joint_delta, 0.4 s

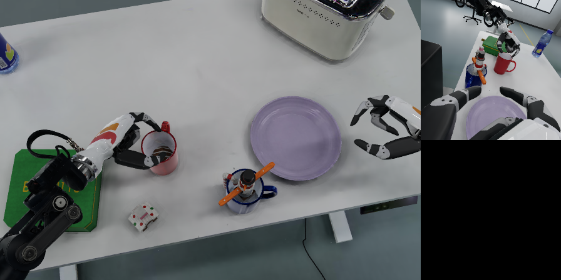R joints 12 -44 80 67 -76 39 36, 403 -292 224, 0 97 -24, 96 7 27, 25, tips -8 108 204, -9 157 208, -16 119 145, -37 124 145, -55 128 144. L joints -46 21 -34 -68 68 -9 10, 490 56 112, -16 -84 -53, 99 -10 -14, 53, tips -16 108 186, -13 187 188, 1 134 131, 21 141 129, 39 150 128. Camera 148 9 948, 37 -7 -93, -18 -98 0

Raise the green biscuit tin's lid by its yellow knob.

R500500500500500500500505t500501500i500500500m500500500 L497509496493495493504512t500499500i500501500
